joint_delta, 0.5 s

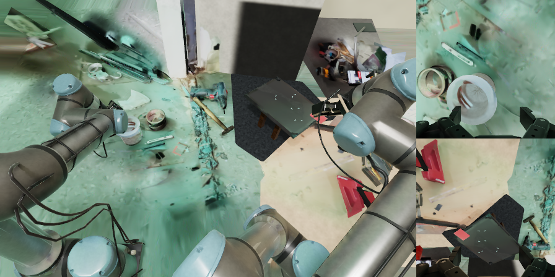R joints 45 -127 111 -95 -70 -41, 374 -363 404, 48 0 -88, 0 100 1, 88. L joints 89 -85 120 -139 -97 -51, 520 397 126, 23 -13 -96, -73 63 -26, 88. Camera -117 1 966, 57 -1 -82, 2 -100 2

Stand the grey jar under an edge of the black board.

L516542507467486464500
